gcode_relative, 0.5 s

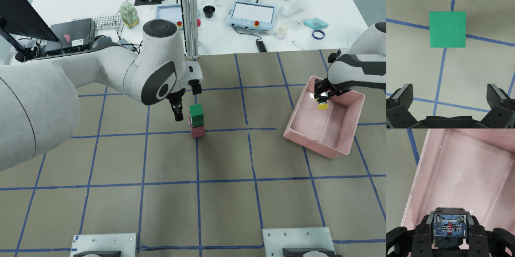R 637 -530 153, 0 0 -100, -22 -98 0, 31. L 538 66 268, 0 1 -100, -98 -19 -1, 85. Camera 183 -11 876, 41 3 -91, -2 -100 -4

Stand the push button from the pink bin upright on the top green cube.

T1 G91 G1 X-20.2 Y135.3 Z45.1 A2.3 B9.1 C-24.6 S0.4
T2 G91 G1 X-37.7 Y121.3 Z13.7 A-0.1 B-0.1 C0.0 S85.0
